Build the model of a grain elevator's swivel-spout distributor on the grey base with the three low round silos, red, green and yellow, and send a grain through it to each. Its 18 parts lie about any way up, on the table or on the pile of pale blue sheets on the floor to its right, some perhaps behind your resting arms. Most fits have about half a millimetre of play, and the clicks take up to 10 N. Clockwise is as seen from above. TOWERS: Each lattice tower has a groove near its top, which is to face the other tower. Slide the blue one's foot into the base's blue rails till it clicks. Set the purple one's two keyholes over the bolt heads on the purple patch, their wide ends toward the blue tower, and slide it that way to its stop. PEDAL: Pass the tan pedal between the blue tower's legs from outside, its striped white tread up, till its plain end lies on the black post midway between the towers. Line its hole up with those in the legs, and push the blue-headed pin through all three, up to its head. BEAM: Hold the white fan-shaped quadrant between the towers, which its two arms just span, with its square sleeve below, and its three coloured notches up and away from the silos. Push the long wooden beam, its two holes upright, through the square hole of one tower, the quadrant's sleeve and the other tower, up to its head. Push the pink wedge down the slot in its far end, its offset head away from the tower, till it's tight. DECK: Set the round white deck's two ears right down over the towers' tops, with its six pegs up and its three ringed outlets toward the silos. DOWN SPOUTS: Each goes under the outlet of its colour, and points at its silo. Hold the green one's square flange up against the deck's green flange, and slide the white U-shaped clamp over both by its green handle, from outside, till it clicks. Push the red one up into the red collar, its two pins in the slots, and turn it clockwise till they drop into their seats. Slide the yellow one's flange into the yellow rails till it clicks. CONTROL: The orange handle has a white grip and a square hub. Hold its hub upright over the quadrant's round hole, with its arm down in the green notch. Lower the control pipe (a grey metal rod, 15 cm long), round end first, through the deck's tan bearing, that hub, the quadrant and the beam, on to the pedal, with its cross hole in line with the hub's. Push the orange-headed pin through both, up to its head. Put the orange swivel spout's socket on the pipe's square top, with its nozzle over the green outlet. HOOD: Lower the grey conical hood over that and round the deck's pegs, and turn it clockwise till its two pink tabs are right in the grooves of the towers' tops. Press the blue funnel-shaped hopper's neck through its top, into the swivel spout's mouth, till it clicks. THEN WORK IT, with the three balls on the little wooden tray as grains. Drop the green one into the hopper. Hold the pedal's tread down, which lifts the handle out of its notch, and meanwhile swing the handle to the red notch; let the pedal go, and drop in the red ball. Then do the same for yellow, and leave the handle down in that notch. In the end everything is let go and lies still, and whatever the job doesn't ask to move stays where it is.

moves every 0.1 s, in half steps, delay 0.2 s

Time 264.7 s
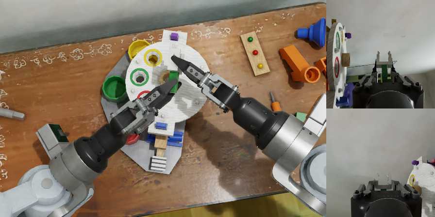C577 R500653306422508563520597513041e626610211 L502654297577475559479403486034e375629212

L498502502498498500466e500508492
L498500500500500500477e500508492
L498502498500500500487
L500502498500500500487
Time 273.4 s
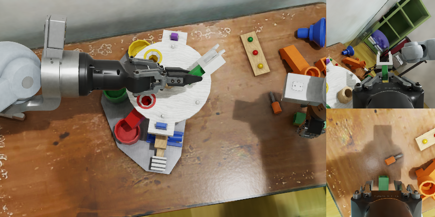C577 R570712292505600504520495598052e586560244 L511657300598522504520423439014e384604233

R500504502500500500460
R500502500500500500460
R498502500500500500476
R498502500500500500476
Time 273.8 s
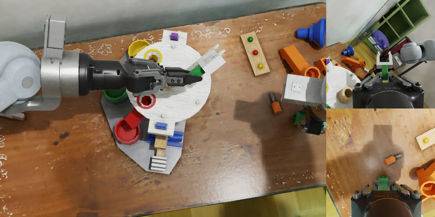C577 R570713292505600505520495598025e586561244 L511657300598522504520423439014e384604233

R498502500500500500476
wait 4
R500472498
R500444498
R494438510508486498490
R489450517514472493490
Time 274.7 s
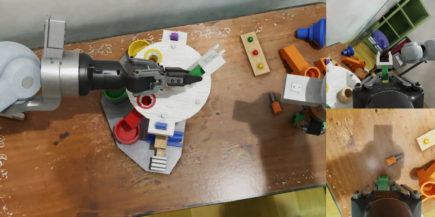C577 R569710292505600504520495598025e586560243 L511657300598522504520423439014e384604233

R481458513514466491490
R477458513516464491490
R477458515516464491490
R477458511514466491490
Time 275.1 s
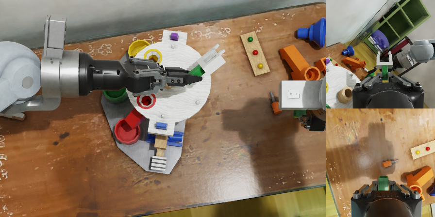C577 R566701295507599514500486599025e584551240 L511657300598522504520423439014e384604233

R475458513516466491490
R473458513516464491490e495470478
R471456511516464491490e497472478 Le502490504
R467454514516466491490 Le502488504
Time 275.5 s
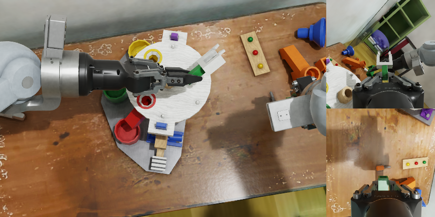C577 R561693298508596527474476594025e580544237 L511657300598522504520423439014e384604233

R467454514516466491490
R465454514516464491490e495474478
R467454512516464491490e503476476
R460454510516466493490
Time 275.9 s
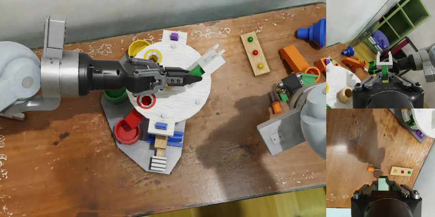C577 R554685301506592539450469581025e577539233 L511657300598522504520423439014e384603234

R458454510516466493490
R458454508514464491490
R460452506516464489490e505480476
R462452508516466491490e513484473
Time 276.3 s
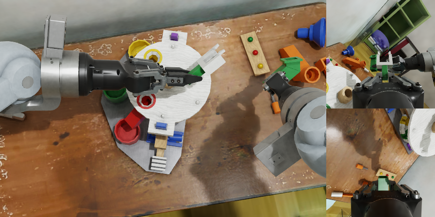C577 R546677303499587549429465561025e576534229 L511657300598522504520423439014e384603234

R456454504514466493490
R454452506516466493490
R474468501510480496490e509490484
R480474499508484496490e517496485
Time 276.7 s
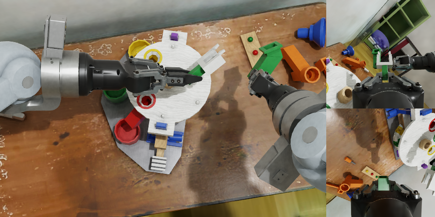C577 R537668304491582557414464537025e576530225 L511657300598522504520423439014e384603234

R476472501510480496490
R472470501510480496490
R484480501506488496490
R486484499506490498490e516502493
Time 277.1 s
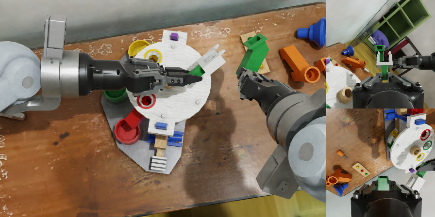C577 R531663304485579560409465522025e577529222 L511657300598522504520423439014e384603234

R484486499506490498490e520504495
R486490497504494500490
R488492497502494498490
R492492496 Le502490504
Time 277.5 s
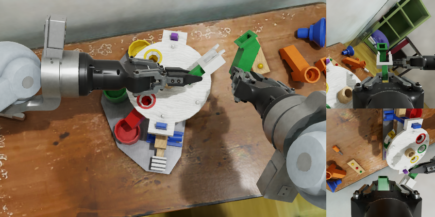C577 R528660304482577561407467514025e578528221 L511657300598522504520423439014e384602234

R490490498504494498490e512502495 Le502490504
R490490498504494498490e514504497
R492494498
R496496498
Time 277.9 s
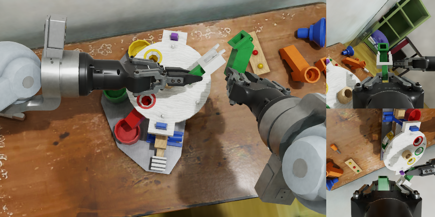C577 R526659303481576562406468510025e578528220 L511657300598522504520423439014e385601234

hold
hold
hold
hold
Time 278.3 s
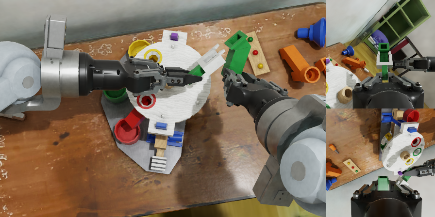C577 R525659303480576562406468509025e579528220 L511657300598522504520423439014e385601234

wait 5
R496502496500498498490
R492506492
R487508489500496496490
R487510487
R490508490e506508508
R494506494e514510505
R494504494
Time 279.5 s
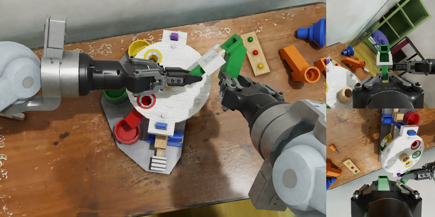C577 R523659301481576562405470508025e578528221 L511657300598522504520423439014e385601234

R494504494
R494506494
R494506494
R496506494
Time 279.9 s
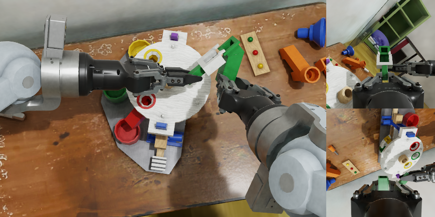C577 R522660301481576562405470508025e579529221 L511657300598522504520423439014e385601234

R496506494e508508506
R496506494e510510506
R492504494
R494504494
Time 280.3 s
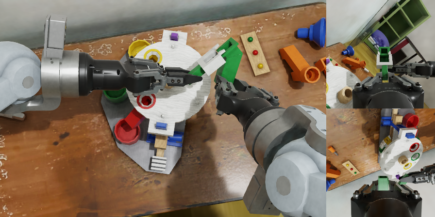C577 R522660300481576562405470508025e579530222 L511657300598522504520423439014e385601234

R494504494
R498504496
R498504496
R498504496
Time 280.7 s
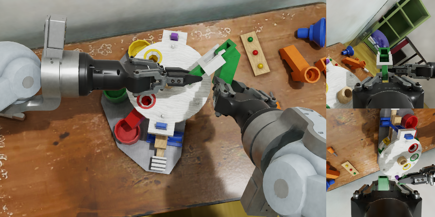C577 R521660300481576562405470508025e580530222 L511657300598522504519423439014e385601234

R498504496
R498504498
R498504498
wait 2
R494504494
R490506490
R485506487
R487506489
R492504492
R494504492e508508506
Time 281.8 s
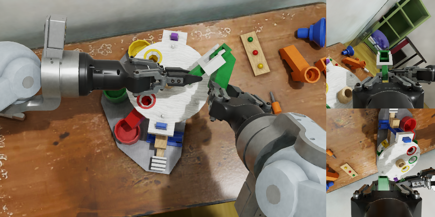C577 R519661298481576562405470508025e579531223 L511657300598522504520423439014e385601234

R492504492e510510508
R490504490
R494504494
R496504496
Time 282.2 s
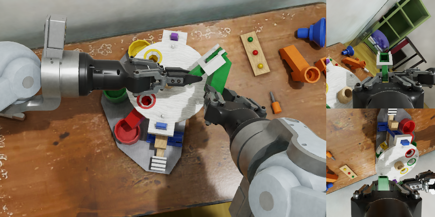C577 R517662297481576562405470508025e579532224 L511657300598522504520423439014e385601234

R494502496
R496502496
hold
hold
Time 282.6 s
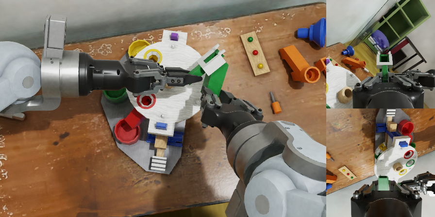C577 R516662296480576562405470508025e579532225 L511657300598522504520423439014e385601234

hold
R500500500500500500523
R500500500500500500523
R500500500500500500520
R500500500500500500506
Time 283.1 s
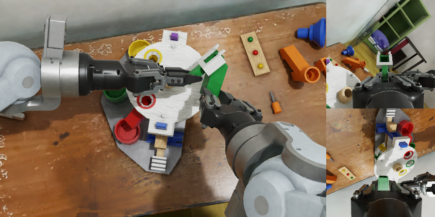C577 R516662296480576562405470508033e579532225 L511657300598522504520423439014e385601234

hold
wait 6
R507478482 L472490505512508507490
R512456463 L444480511525516513490
R508436492504494504500 L429478521527516515490
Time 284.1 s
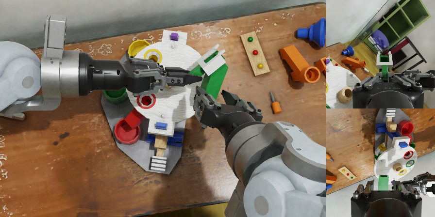C577 R516662295480577561405470508046e580532224 L511657299597523503519424438014e385601234

R503430526508486506500 L431490521523516515490
R504438542510488506500 L445496517517512511490
R516442539512484507460e558508457 L441504519518510509490e496496494
R522444535513478511460e574518452 L435512513521514511490e494502494
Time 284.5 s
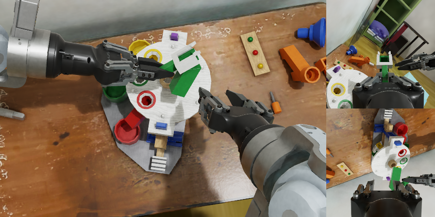C577 R517652294475575561405468501046e586528214 L498655302595532496518438424014e383596233

R528450533511484512464 L437510519518512509490
R531464517512484509484 L441512519518512509490
R532474500513480511500 L437520517521512511490
R536486492508482510500 L439522517519510511490
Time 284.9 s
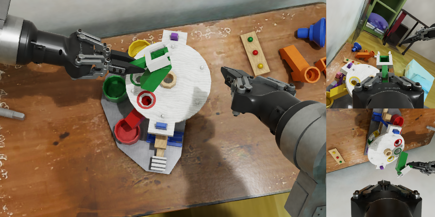C577 R519642299461568562409463484001e597530206 L486657304591540491514450414014e383595233

R531496486510482510500 L441528515519512511490
R525500481513480511500 L441536515521514513490
R523508479509484512500 L449536512519512511490e504514504
R521516487510482510500e549550488 L453540512519514511490e504518504
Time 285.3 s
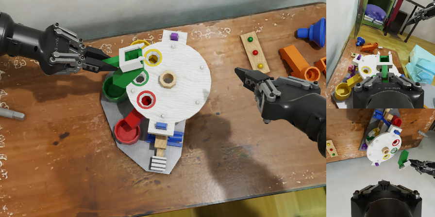C577 R524640297447560560416459466000e607536199 L474663307587549490509464407014e384594233

R520522493513476511500e550560500 L455546512521516511490
R518524499509482512500 L465538512516512509490
R523538513508482510500 L472548507519512511490
R519548521513476511500 L474564505523516515490
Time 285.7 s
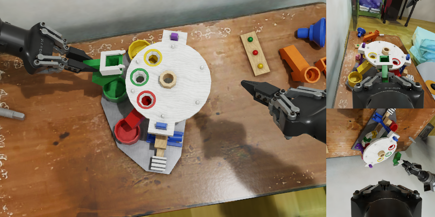C577 R526642293433550555426456449000e616545198 L464671309581557488501479402014e385597235

R521542523508486508500e520556537 L484548501514512509490
R515550523508484508500e512560545 L498548500516512509490
R505552522513474511500 L506564502523516513490
R515554521506482508500 L514550493514514509490
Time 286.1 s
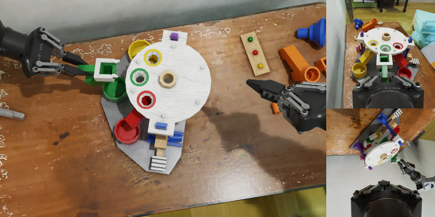C577 R528649296422542548437456436000e619555205 L459681311575565490493492401014e386598236

R507560520506482506500 L510520492504506504490
R493564520512476509500 L502504498
R499562516508482508500
R493564512508482506500
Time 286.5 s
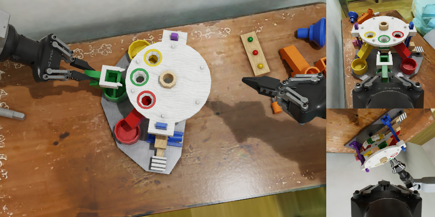C577 R528658299413532537452458423000e618566217 L461689310571570491487500401014e388599237

R483560511510478508500
R483562511508480508500e480586547
R484552509506486506500e489576529
R484538509506490506500
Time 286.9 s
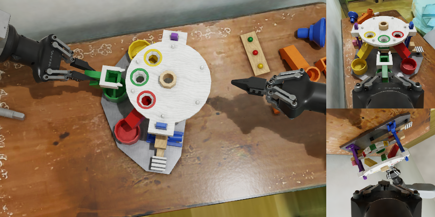C577 R525669301406524525467461414000e613579229 L461689310571570491487500401014e388599237

R484528503506490504500
R488524503504492502500
R492518504504494502500
R492514504502494502500e502534500
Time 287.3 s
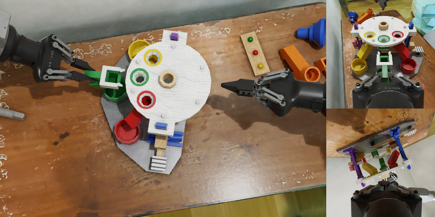C577 R522676302404520519475464410000e611590234 L461689310571570491487500401014e388599237

R494512502502496502500e506534496
R496508504502498504500
R498510500502496502500
R496510502
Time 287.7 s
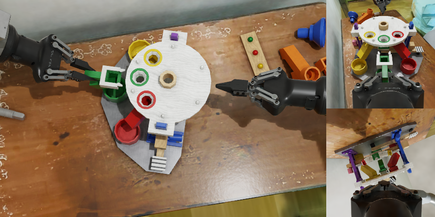C577 R520679302403518515479465409000e610596236 L461689310571570491487500401014e387599237

R496508504502498502500
R498504502e506518494
Re508512492
R504498504
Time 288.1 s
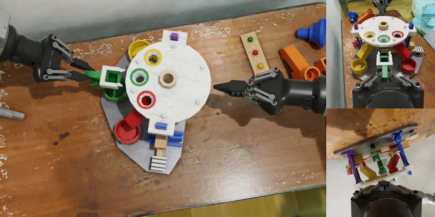C577 R519681302402517513482466408000e608598237 L461689310571570491487500401014e387599237

R504500504
R504500502
R504500502
R504500502
R504500502
R504500502
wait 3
R500500502 L504498500
R494500500 L508498498
R492500500 L512498497
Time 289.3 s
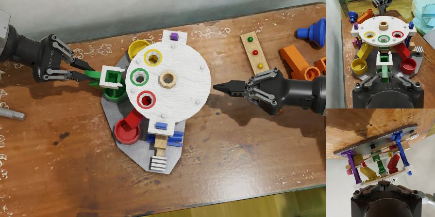C577 R519681302402517513481466408000e609600236 L461689310571570491487500401014e387599237

R490498498 L514498497
R492498498e508508492 L514498497500502498490
R492498498e510512490 L516498497
R496498500 L514498497
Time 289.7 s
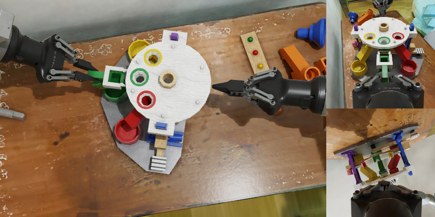C577 R518681303402517514481466408000e609600236 L463689310571570491487500401014e388598237

R496500498 L512498499
R496500498 L510498500
R496500498 L510498500
L510500500
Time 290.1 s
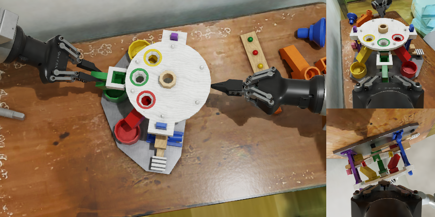C577 R518680303402517514481466408000e610601235 L464689310571570490486500401014e388598237

Re510510490 L508500500
Re510512490 L508500500
L508500500
L508500498
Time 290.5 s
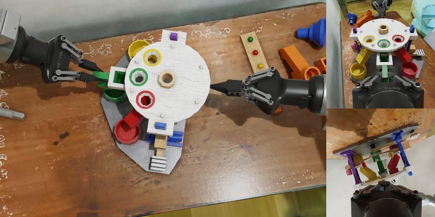C577 R517681303402517513481466408000e611602234 L465689310571570490486501401014e388598238

L508500498
L508500500
L508500500
L510500500
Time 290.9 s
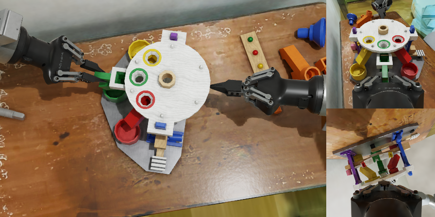C577 R517681303402517514481466408000e611603233 L466689310571570490486501401014e388598238

Re508508492 L510500498
Re508510490 L510498498
L510498498
L508498500
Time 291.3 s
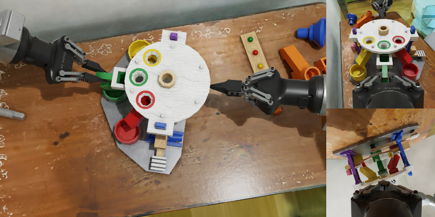C577 R517681303402517513481466408000e612604233 L467689309571570491486500401014e388598238

L506498500
L506498500
L506498500
L506498500
L506498500
L504498500
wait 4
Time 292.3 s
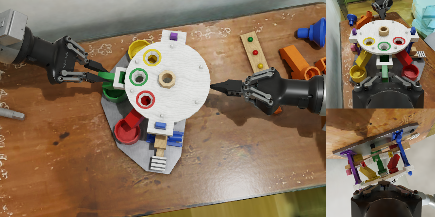C577 R517680303402517514481466408000e612604232 L468689310571570490486501401014e389598238

hold
L502500498
L504500498
L506502498500500498490
L506502498
L506502500498500498490
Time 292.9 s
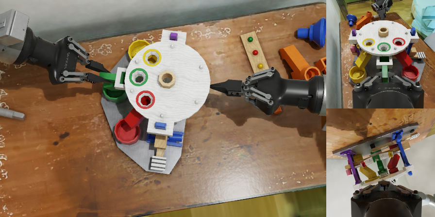C577 R517681303402517514481466408000e612604232 L469689309571569490486500401014e389599238

L506502500
L508502498
L510500498
Re506508492 L512500497
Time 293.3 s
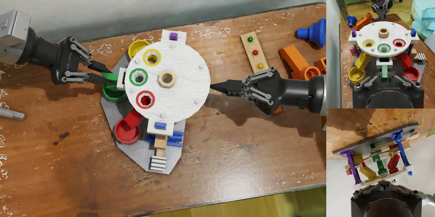C577 R517681303402517514481466408000e612605232 L470689309572569490486500401014e389599239

Re508508492 L512500497
L514500497
L512500497
L512500497
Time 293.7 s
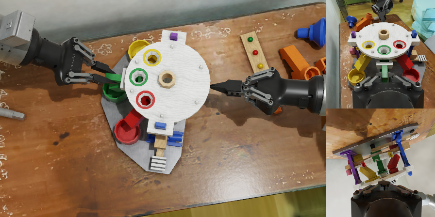C577 R517681303402517514481466408000e613605231 L472689309572568490486500401014e390599239

L512500497
L512500497
L510500498500500498490
L510500498
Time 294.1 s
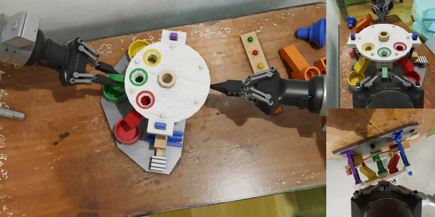C577 R517681303402517514481466408000e613606231 L474689308572568490486500401014e390599239

L508500498
L506498498
L504498498
L504500498
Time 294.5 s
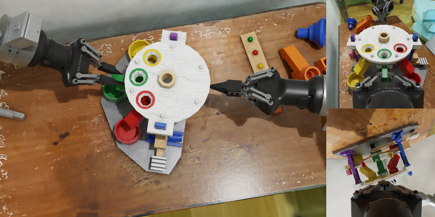C577 R517681303402517514481466408000e613606231 L475689308573568490487500401014e390599239

L504500498
L504498500
L504498500
L504500498
L504500498
L504498500
L504498500
L504500498
L504500498
L504498500
R502500500 L502500500
R504500498 L500500500
R504498498 L500500500500500500517
R504498500 L500500500500500500517
R504500500 L500500500500500500515
R504500500 L500500500500500500505
R504500500
R504500500
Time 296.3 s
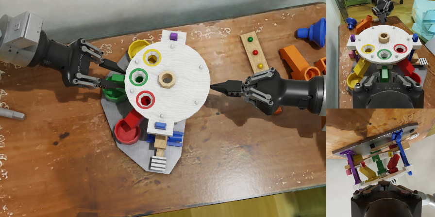C577 R517680302402517514481466408000e613606231 L475689308573568490487500401029e390599239

R504500500
R504502502
R504502502
R504502502
R504502502
R504502502
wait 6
R520502497496502500500 L478480501
R538504496494504500500 L458460504
R550508500482510499540 L457456512506498508500
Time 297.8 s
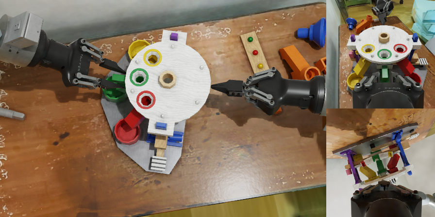C577 R518680302402517513482466408000e614605230 L475688308573568489486499401029e390599239

R548512498470516499540 L469466514513498513500
R544510496466518502537 L486480505519502519492
R542508496464518502517 L494494500525502525492
R540508496466518502506 L500496494527504527494
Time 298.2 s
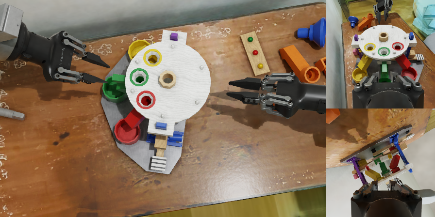C577 R528682302404519519474452416033e617604226 L467682310568573494487504401029e386593235

R540508498468518504500 L500494490525506527500
R540510494466520506500e524502465 L498496492527506527500e483482477
R540512494466520504500e524502463 L498496494527508525500e483488479
R538510494466520506500 L500494492527510523500
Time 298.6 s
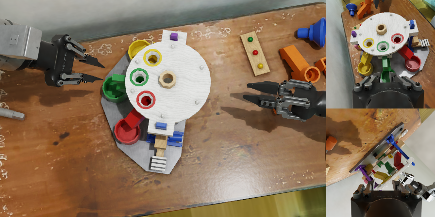C577 R536684301406523526465433435044e622603221 L465683310551585508482520404022e382586231

R536508494468520508500 L498492496529510523500
R538510492468520508500 L492496492529510523500
R538512490466520508500 L490498490529512521500
R536512492468520508500 L490500490527514521500
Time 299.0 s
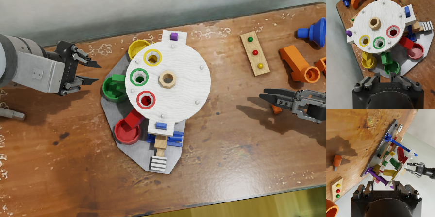C577 R545687301410527534460418458044e626602214 L463682310536590524472536411022e380583227

R536510492468522508500 L490500490527516521500
R536510490468522510500 L488500493529516521500e485504481
R534508490470520509500 L486502491527516519500e483508479
R532512490470520509500 L489502488525518517500
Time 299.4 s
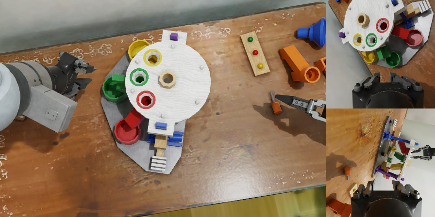C577 R553689299414530541461409485044e629601208 L459682310525588541457548424022e377581224

R532510490471522511500e514502465 L486502491527520517500
R531510488471522513500e512502463 L482502491527522517500
R531510488471524513500 L481504489525522517500
R529512489471522513500 L481504489523522517500
